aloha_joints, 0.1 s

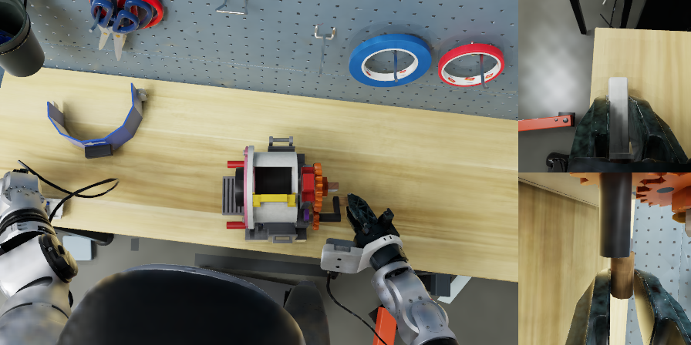R joints -2 -41 26 11 -51 -11 -10, 249 -149 73, 76 45 -47, 49 7 87, 15. L joints -34 31 44 69 -46 3 39, 172 436 20, -6 57 -82, 100 7 -2, 13. Camera 105 -19 811, 23 3 -97, 14 -99 0
[-0.590, 0.534, 0.761, 1.207, -0.810, 0.053, 0.682, 0.16, -0.038, -0.714, 0.462, 0.183, -0.895, -0.197, -0.175, 0.19]

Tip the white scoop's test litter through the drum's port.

[-0.488, 0.461, 0.765, 0.853, -0.866, 0.213, 0.851, 0.00, -0.038, -0.714, 0.462, 0.183, -0.895, -0.197, -0.175, 0.11]
